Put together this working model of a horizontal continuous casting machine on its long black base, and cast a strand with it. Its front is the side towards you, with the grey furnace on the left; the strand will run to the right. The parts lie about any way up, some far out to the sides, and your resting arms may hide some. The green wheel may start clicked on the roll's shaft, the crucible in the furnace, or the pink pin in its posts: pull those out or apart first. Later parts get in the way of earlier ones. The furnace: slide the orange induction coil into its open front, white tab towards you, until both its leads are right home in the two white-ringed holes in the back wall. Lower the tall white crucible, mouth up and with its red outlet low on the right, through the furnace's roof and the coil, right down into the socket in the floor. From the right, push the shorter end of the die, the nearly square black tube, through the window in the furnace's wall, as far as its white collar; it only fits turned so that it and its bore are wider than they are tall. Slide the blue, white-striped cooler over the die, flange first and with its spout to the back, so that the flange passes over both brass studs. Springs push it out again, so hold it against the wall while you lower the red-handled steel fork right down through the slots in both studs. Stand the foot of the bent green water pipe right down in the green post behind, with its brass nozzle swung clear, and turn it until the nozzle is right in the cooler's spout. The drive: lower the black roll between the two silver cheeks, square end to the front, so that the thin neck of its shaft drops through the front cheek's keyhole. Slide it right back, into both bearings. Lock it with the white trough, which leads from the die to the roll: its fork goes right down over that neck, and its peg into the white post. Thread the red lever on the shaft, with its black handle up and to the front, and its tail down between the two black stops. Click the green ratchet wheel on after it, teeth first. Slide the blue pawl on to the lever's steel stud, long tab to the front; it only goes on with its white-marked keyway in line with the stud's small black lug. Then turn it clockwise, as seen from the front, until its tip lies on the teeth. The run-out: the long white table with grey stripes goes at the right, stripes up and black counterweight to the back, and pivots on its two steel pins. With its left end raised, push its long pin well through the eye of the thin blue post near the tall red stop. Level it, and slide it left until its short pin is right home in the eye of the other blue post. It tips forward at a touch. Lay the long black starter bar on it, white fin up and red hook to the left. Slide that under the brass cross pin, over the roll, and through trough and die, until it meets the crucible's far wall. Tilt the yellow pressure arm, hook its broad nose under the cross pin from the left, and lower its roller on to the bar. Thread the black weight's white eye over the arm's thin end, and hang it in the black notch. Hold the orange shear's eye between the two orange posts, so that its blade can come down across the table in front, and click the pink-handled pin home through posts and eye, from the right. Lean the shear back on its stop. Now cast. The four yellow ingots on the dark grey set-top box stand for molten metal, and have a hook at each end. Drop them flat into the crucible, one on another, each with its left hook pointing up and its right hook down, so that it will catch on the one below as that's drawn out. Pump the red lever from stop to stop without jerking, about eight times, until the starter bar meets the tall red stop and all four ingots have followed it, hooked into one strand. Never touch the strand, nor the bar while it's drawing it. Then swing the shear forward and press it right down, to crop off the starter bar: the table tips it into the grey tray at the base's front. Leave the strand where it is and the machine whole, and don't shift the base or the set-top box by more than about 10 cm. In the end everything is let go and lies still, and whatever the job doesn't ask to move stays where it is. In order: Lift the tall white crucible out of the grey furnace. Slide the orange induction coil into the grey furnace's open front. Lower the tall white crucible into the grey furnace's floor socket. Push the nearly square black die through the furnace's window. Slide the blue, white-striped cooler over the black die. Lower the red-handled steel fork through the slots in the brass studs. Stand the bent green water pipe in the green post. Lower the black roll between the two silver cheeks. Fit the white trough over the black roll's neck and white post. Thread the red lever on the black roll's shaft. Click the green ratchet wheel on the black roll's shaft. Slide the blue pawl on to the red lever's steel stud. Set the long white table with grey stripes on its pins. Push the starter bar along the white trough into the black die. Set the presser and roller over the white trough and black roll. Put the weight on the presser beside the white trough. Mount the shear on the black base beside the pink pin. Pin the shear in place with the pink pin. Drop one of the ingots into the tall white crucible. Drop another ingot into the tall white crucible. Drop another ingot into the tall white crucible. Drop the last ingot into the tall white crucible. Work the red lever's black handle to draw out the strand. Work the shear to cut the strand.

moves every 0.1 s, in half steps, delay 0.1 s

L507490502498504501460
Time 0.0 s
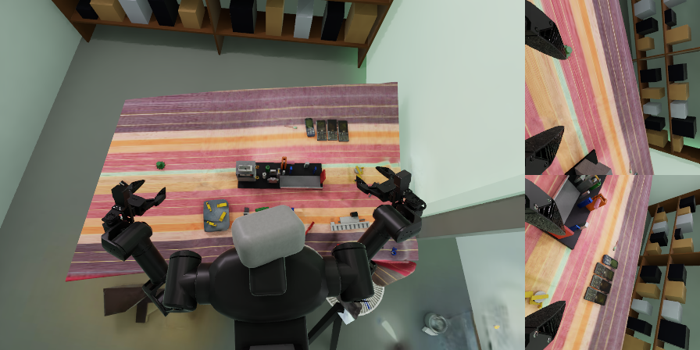C572 R602761338465556575591501542093e572755235 L382760327527557578595500467093e414752219

L515482503497508502460
L519476505498510504460
L519476508498510504474
L518476507498510504489
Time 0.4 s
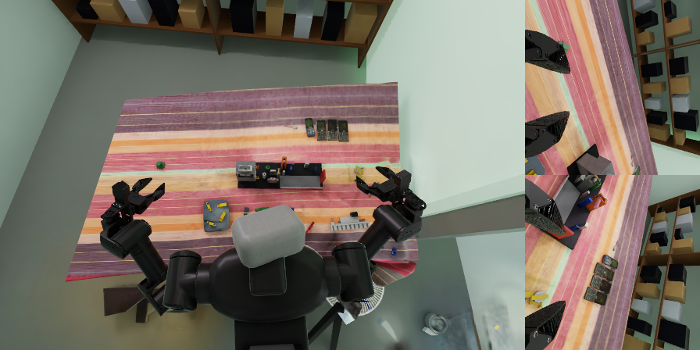C572 R602761338465556575591501542093e572755235 L385756328530559575593501463052e411750220

L518474507499512506500e465482497
L512484503500508503500e472484493
L512488503498506504500
L518484504497508502500
